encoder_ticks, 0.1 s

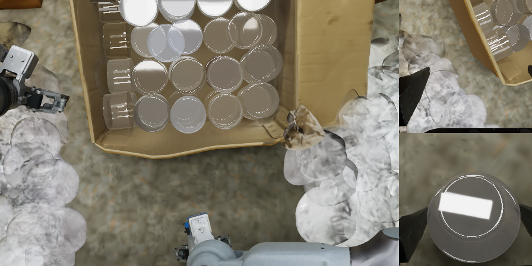R joints -37 64 -66 99 95 -11 69, 210 -2 49, 22 6 -97, 23 -97 0, 91. L joints 93 22 -43 -120 -112 32 -19, 471 299 421, 48 -13 -87, -35 -93 -6, 101. Camera 103 4 1195, 33 0 -94, -1 -100 0
1627,2777,1302,3174,3130,1927,2828,91,3112,2294,1561,688,778,2416,1831,101

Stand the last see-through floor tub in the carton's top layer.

1627,2774,1303,3183,3138,1924,2836,76,3113,2296,1561,689,775,2415,1833,101
